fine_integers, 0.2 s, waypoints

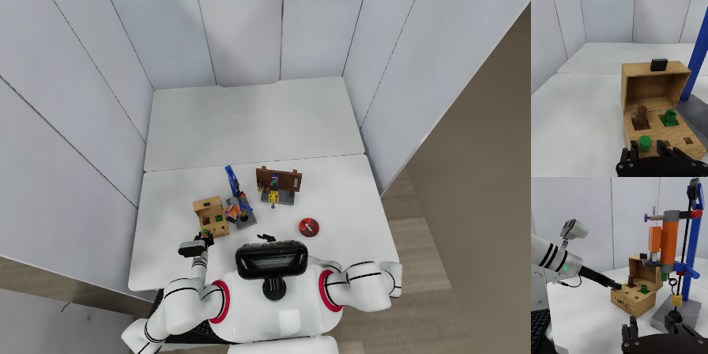R 263 42 121, 51 82 -26, 85 -53 0, 45. L 336 274 78, 83 2 -56, 3 -100 0, 33. Camera -112 20 1326, 49 -3 -87, -10 -100 -2
26303,4158,12073,-18436,-10266,-14156,4534,33598,27416,7836,-27593,-420,-14725,3298

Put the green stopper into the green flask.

26311,4152,12063,-18432,-10270,-14142,4556,33742,27349,7939,-27458,-463,-14817,3354
